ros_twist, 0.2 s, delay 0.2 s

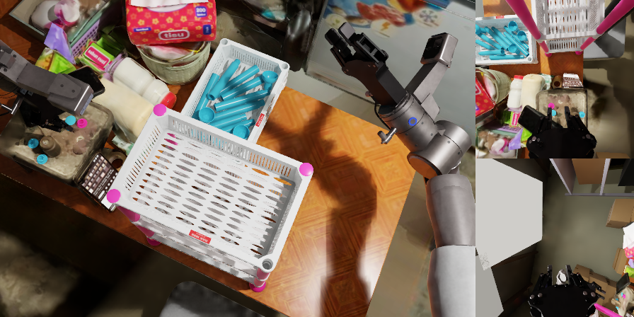R 603 51 441, 19 85 49, 19 45 -87, 29. L 356 440 267, 7 -27 -96, -100 -2 -6, 27. Camera 172 17 1018, 30 14 -94, 43 -90 0

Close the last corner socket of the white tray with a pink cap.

right_twist: {linear: {x: 0.000, y: 0.000, z: 0.000}, angular: {x: 0.00, y: 0.00, z: 0.00}}
right_gripper: {position: 0.029}
left_twist: {linear: {x: 0.031, y: 0.039, z: -0.092}, angular: {x: 0.14, y: 0.09, z: -0.17}}
left_gripper: {position: 0.027}
